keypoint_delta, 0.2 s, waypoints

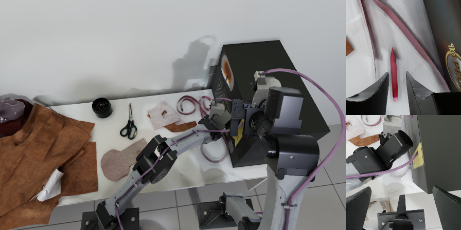R 216 553 305, 0 66 75, 100 0 0, 87. L 175 913 458, 11 76 64, 99 -1 -16, 24. Camera 948, -1 86 51, 100 1 0

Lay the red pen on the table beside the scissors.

R500500500495500500504500500 L494523498488506497497504495
